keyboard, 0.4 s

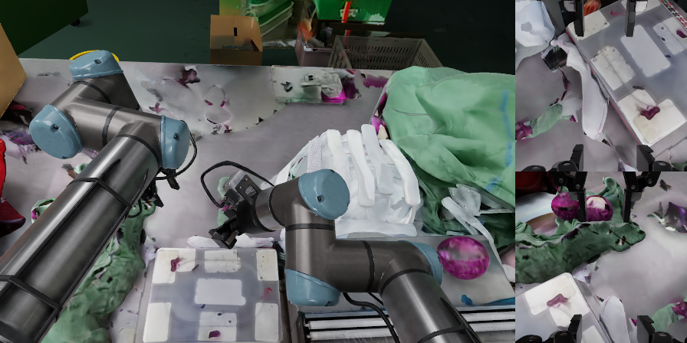R -23 656 388, -51 81 28, 49 0 87, 52. L -152 651 456, 30 94 -17, -49 0 -87, 51. Camera 902, 6 77 63, 100 -8 0

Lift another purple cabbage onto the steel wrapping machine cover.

R> a101 f34 w46 e2 x1 L> a97 f34 w51 e2
